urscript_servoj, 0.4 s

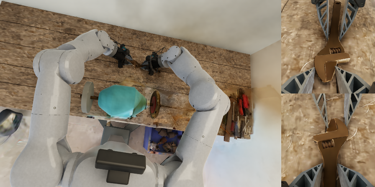R joints 9 -74 -63 -57 89 -10 48, 516 -60 11, 2 57 -82, 100 -2 1, 19. L joints 172 83 -104 -55 -113 -21 -48, 525 15 11, 7 -71 -70, -99 -11 1, 27. Camera 146 28 848, 23 -12 -97, 16 -97 16
servoj([0.1589, -1.2991, -1.1052, -0.9967, 1.5483, -0.1798, 0.8388]) # right
rq_move(196) # right
servoj([3.0037, 1.4469, -1.8217, -0.9545, -1.9704, -0.3708, -0.8325]) # left
rq_move(170) # left

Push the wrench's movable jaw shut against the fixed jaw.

servoj([0.1566, -1.3026, -1.1032, -0.9926, 1.5492, -0.1786, 0.8474]) # right
rq_move(255) # right
servoj([3.0337, 1.4709, -1.8033, -0.8769, -2.0020, -0.3571, -0.8653]) # left
rq_move(255) # left
